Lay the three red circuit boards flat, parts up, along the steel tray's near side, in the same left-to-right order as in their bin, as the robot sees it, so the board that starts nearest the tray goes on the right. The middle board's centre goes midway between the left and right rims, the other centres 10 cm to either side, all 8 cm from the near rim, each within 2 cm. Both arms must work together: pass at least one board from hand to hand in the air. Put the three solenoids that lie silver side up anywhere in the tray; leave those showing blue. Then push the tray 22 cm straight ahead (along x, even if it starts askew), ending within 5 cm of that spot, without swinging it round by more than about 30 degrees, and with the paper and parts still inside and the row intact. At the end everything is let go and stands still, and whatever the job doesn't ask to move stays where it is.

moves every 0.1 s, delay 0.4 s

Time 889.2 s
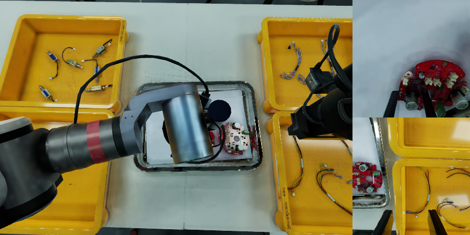C573 R571616275499600500600501501048e619538235 L507643278504599511589501455028e441574254

L446475489496489499506
L435486487496490500500e438483488
L435492487497491499500e435475485
L431498488497491500500
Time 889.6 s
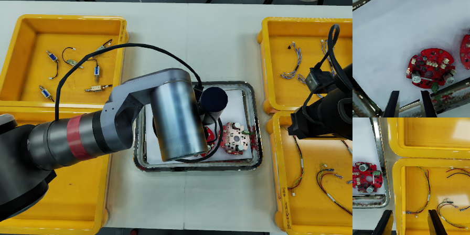C573 R571616275499600500600501501048e619538235 L496628276506600507594497467031e429571253

L432500487497491500500
L432500486497491501500
L432500486496490501500
L433501486496490500500
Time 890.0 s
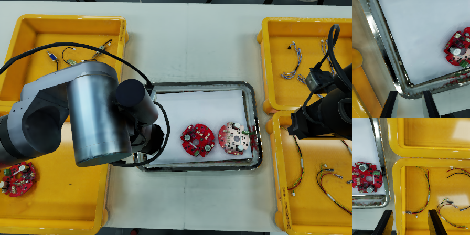C573 R571616275499600500600501501048e619538235 L473625271507600504598494479033e409564246

L432501487497490501500
L431500486497491501500
L430500486496492501500
L430502485496492502500e488449486
